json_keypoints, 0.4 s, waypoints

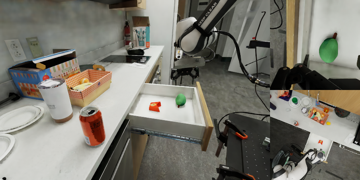R 449 -245 202, -8 -11 -99, 91 40 -12, 88. Camera 294 497 543, 50 -73 -46, -84 -55 -4
{"arm": {"points": [459.2, -231.5, 321.3, 400.0, -266.8, 209.1, 498.6, -223.6, 195.9]}}

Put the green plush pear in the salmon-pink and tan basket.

{"arm": {"points": [489.1, -264.5, 244.3, 425.2, -300.9, 135.1, 528.3, -271.6, 118.8]}}
